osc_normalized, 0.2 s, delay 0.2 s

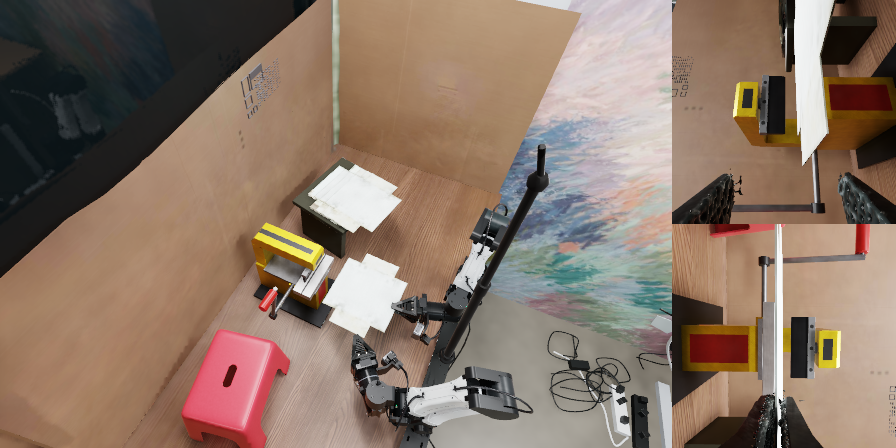R 191 10 194, 94 33 1, -1 1 100, 2. L 247 172 210, 65 -76 0, -2 -1 -100, 54. Camera 106 617 1367, 26 -55 -79, -90 -43 0

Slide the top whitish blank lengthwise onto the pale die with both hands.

[0.000, 0.000, 0.000, 0.000, 0.000, 0.000, 1.00, 0.092, -0.087, -0.040, 0.004, -0.027, 0.005, -0.19]
